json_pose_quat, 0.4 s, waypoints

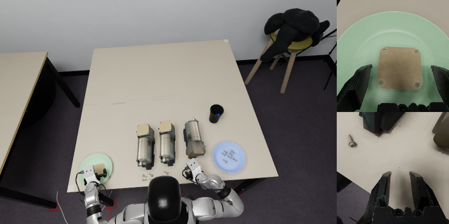R 211 -118 57, 54 34 -77, 51 -86 -3, 25. L 254 386 37, 77 13 -63, 17 -98 1, 81. Camera -86 -8 1174, 52 -2 -85, -7 -100 -2
{"right": {"position": [0.211, -0.118, 0.057], "rotation": [0.103, -0.908, -0.243, -0.325], "gripper": 0.025}, "left": {"position": [0.254, 0.386, 0.037], "rotation": [0.032, -0.899, -0.081, -0.429], "gripper": 0.081}}

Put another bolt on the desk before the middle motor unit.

{"right": {"position": [0.229, -0.279, 0.069], "rotation": [0.096, -0.906, -0.244, -0.332], "gripper": 0.026}, "left": {"rotation": [0.032, -0.899, -0.080, -0.429], "gripper": 0.082}}
